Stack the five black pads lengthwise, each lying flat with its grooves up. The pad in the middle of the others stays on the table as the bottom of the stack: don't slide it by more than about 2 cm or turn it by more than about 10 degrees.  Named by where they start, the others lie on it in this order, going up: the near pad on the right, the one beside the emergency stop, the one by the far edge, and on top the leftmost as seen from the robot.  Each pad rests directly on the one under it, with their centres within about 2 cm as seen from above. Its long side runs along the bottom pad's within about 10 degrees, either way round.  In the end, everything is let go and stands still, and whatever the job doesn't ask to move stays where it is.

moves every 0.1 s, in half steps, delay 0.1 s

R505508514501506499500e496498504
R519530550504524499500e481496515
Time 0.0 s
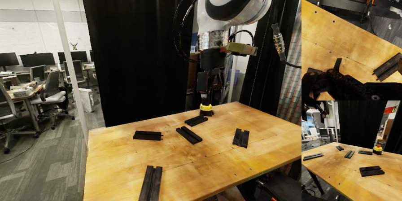C521 R554549363504598480429488430085e629463286

R544564606509552495500e460492533
R583604660512580492500e442488558
R628640695513604488500e431488587
R603612647508580490500e447492575
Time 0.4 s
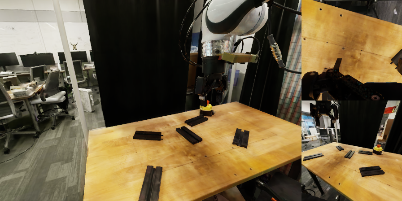C521 R561558378500599485413492450085e625463289

R632624645508588490500e453496594
R661634642512600489500e465504604
R708652643516616488500e477510618
R664618597510586491500e488510591
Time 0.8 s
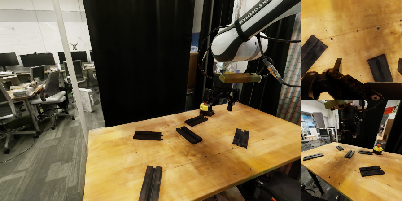C521 R583577402497600491400497497085e618462302

R666616573507582493500e500514595
R654606554507580493500e510518588
R649596543509576492500e516518577
R621576526506558495500e517516560
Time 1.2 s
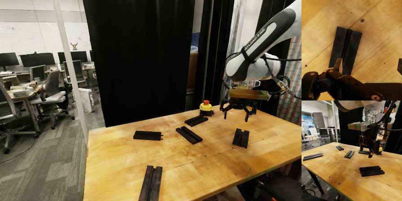C521 R609595414497600497408499540085e618464316

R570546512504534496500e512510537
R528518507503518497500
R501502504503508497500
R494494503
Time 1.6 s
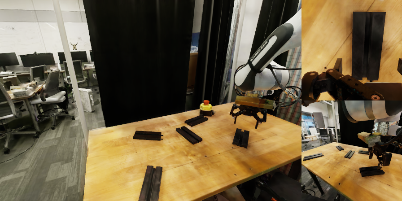C521 R622604416498600499417499556085e620466323

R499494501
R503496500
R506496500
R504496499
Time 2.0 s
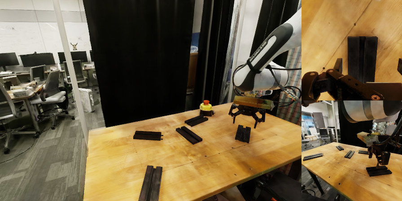C521 R621604416499600500418499557085e620466323

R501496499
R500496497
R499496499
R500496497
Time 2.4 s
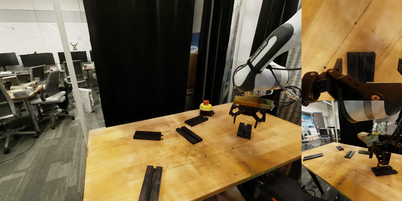C521 R621603416499600500418500558085e620466323

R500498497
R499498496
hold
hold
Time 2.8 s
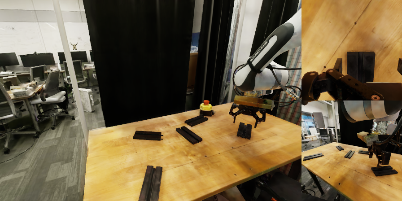C521 R621603416499600500418499558085e620466323

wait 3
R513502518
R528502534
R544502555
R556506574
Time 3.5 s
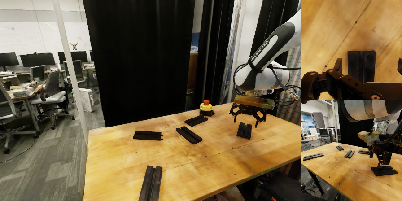C521 R622602417499600501419499558085e620466323

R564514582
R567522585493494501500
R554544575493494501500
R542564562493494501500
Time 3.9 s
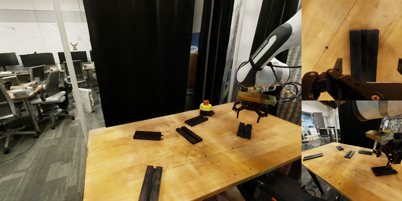C521 R631601426500600503419498559085e622468328

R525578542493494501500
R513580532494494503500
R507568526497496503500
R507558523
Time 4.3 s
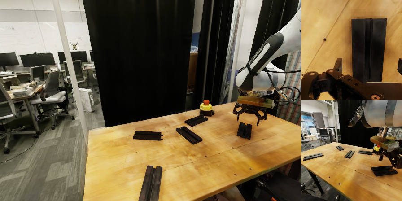C521 R634609430500600500419500559085e623472337

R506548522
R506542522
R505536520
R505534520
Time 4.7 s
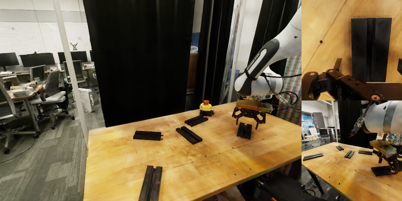C521 R634615430500600499419501559085e623474341

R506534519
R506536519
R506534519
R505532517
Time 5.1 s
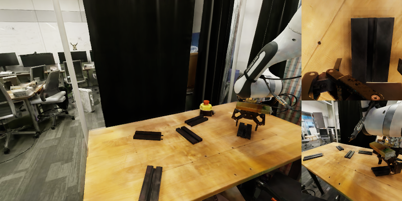C521 R634617430500600499419500559085e624475343

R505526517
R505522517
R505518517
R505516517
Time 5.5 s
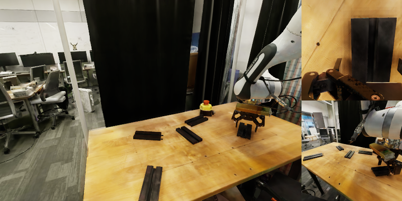C521 R634619431500600499419500559085e624476344

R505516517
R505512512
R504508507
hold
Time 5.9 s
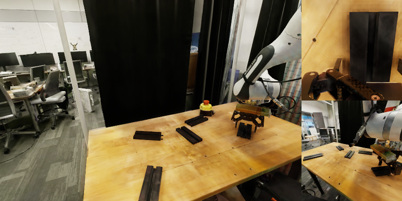C521 R635621433499600499418500558085e624478346

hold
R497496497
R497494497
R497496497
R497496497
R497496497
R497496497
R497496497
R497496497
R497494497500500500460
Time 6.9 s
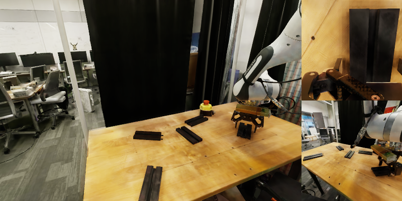C521 R635622433499600499418499557085e624478347

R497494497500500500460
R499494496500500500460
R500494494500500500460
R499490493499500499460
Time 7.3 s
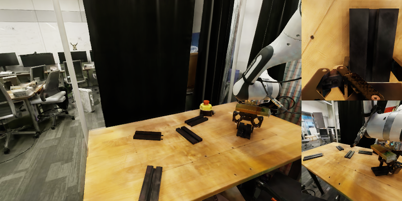C521 R635621434499600500418499557063e624478347

R499484493499500499460
R500468494499500499460
R502454493
R503450492
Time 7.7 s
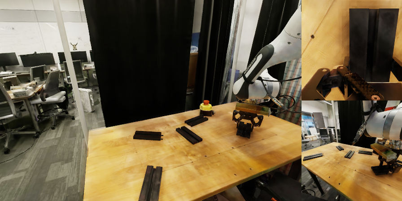C521 R635619434499600501418499557063e624477345

R503452492
R502466490
R502482490
R502494490
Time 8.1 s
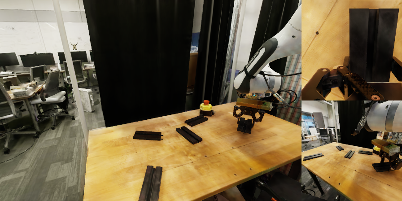C521 R635612434499600501418499557063e623474342

R502500490
R503502492
R503500492
R503500494
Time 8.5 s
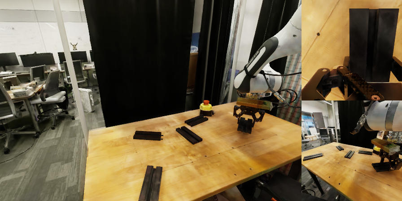C521 R634612433499600500418499557063e623474341

R503498497
hold
hold
hold
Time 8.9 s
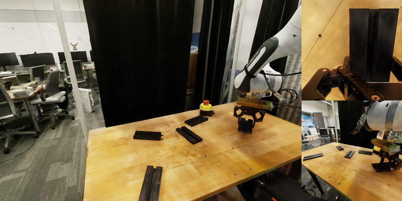C521 R635612433499600499418499557063e623474341

hold
hold
hold
hold
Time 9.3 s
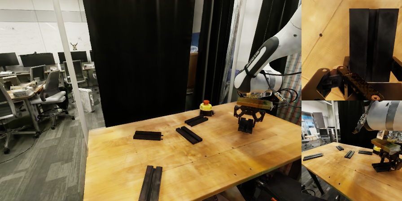C521 R635612433500600499418500557063e623474341

R480496499500498500490
R460492498500494500490
R432488497500484500490
R414486494501474501490
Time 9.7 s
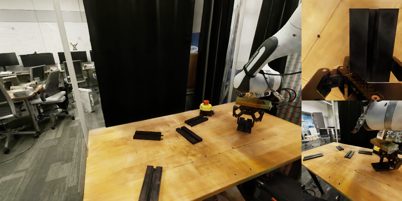C521 R632611433500600499417500556063e622474340

R403488491501466501490
R402492487500462503490
R403496485499456501490
R406498485499454501490
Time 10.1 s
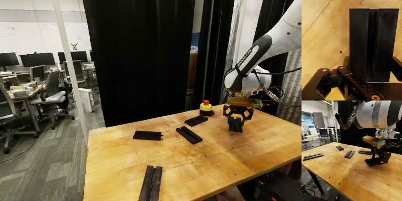C521 R618610433500600499410500543063e619473339

R407500487500454503490
R407502487500454503490
R409502488501454501490
R407502490501452501490
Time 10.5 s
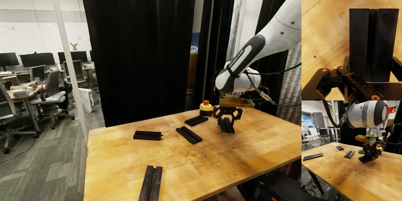C521 R601609431500600499402500521063e615473338

R406502491501452501490
R404504492500452503490
R404504495500454503490
R404504498500454503490
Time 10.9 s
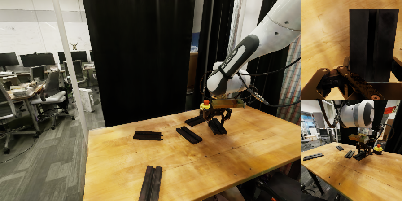C521 R588609429501600499400501502063e613473338

R402506502500454503490
R402508505499452501490
R401512506499452501490
R399514508497452503490
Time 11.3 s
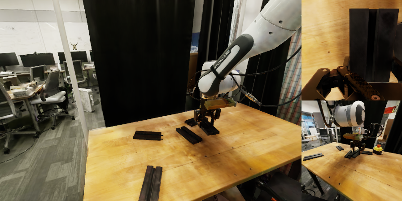C521 R574608427501600500402501481063e609473338

R402516511497456503490
R410518511497462503490
R430518512498470504490
R443524514498478504490
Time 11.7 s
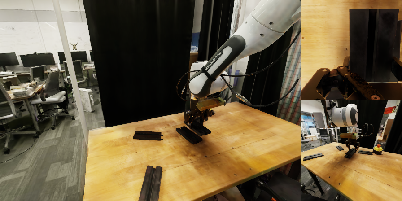C521 R561608426502600500407502463063e606474340

R453526513498484504490
R458528514497488503490
R464526514498490504490
R471528513498492504490
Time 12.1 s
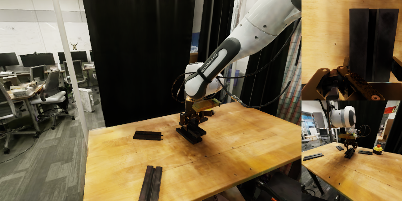C521 R556610426502600500409502458063e604476342

R478530512498494504490
R481532512498494504490
R481532515498496504490
R481532515500496506490
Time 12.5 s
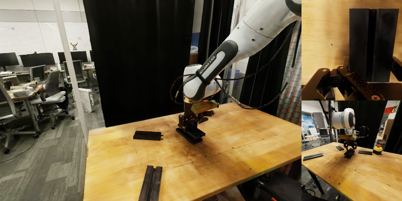C521 R555612425502600499410502457063e604477344

R481532515501496504490
R482526516501496504490
R481520517503496506490
R481516517503498506490
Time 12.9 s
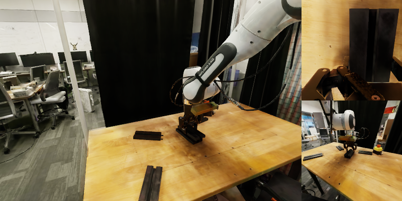C521 R555615425503600498410502456063e603478345

R481514517503498506490
R482514516503498506490
R482516516503498506490
R485516513
